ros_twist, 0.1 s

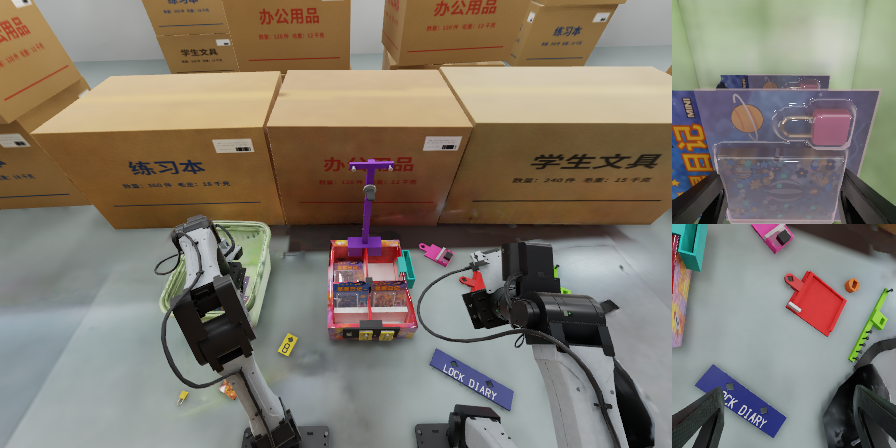R 210 -253 275, 52 -24 -82, 10 -93 34, 82. L 345 384 117, 0 1 -100, -6 -100 -1, 67. Camera -71 69 822, 68 1 -73, -1 -100 -2

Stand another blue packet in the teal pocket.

right_twist: {linear: {x: -0.032, y: 0.050, z: -0.014}, angular: {x: -0.32, y: -0.02, z: 0.52}}
right_gripper: {position: 0.078}
left_twist: {linear: {x: 0.036, y: 0.009, z: 0.127}, angular: {x: 0.19, y: -0.35, z: -0.01}}
left_gripper: {position: 0.056}
